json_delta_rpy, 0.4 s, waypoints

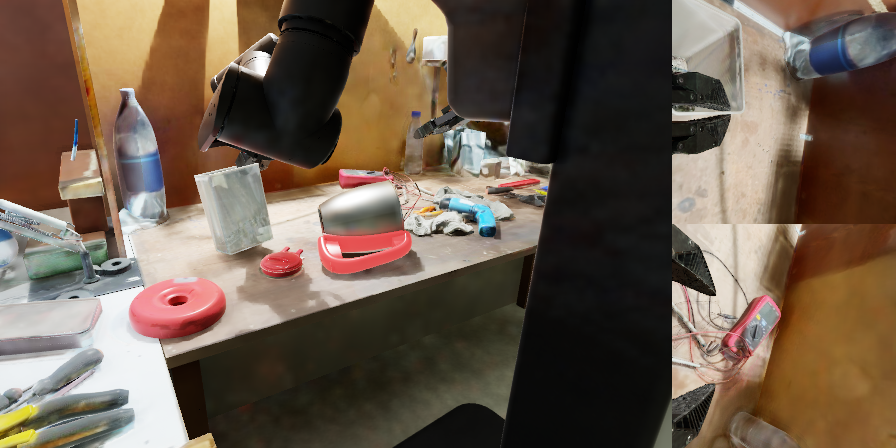R 484 -339 168, 78 22 -59, 26 -97 -2, 95. L 448 208 162, 70 6 -71, 9 -100 1, 4. Camera -434 573 410, 77 -52 -37, -56 -83 0

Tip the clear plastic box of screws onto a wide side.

{"left": {"position": {"x": 21.2, "y": 24.8, "z": -1.8}, "rotation": {"roll": -0.5, "pitch": 10.2, "yaw": -14.1}, "grip": 0.00}}
